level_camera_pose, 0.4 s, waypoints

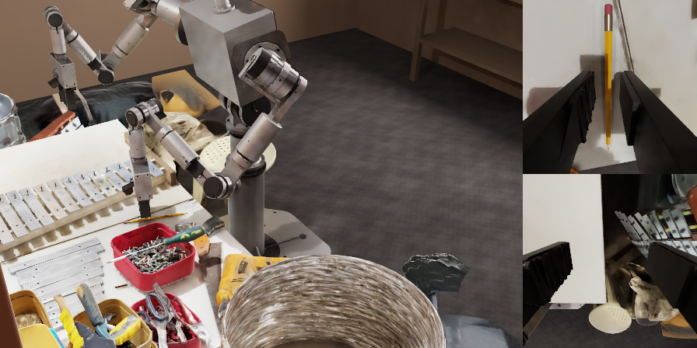R -679 967 2083, -1 100 -1, -53 0 85, 72. L -334 1054 1537, 0 100 0, -27 0 96, 22. Camera 1080, 0 52 85, 100 0 0
R330742771499600499447500585072 L417763634500600500473500596022

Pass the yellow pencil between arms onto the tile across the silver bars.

R330741771499600499447500585072 L416770634500600499473501596022
